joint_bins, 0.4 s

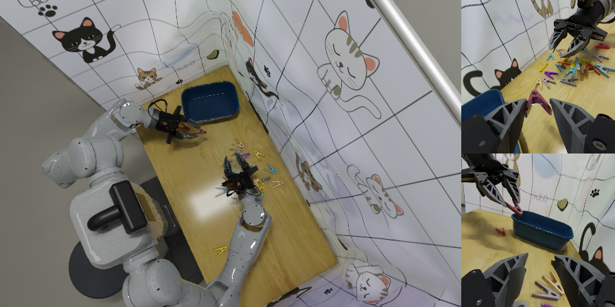R joints -67 -54 43 -95 22 -8 44, 377 72 111, 9 97 -22, 97 -3 26, 36. L joints 135 -74 -125 -137 0 11 -59, 297 225 139, 70 -52 -48, -69 -66 -29, 29. Camera 262 -144 1298, 10 19 -98, 89 -45 0

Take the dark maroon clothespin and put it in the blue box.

66 133 164 98 151 152 65 119 109 133 127 122 137 195 145 73
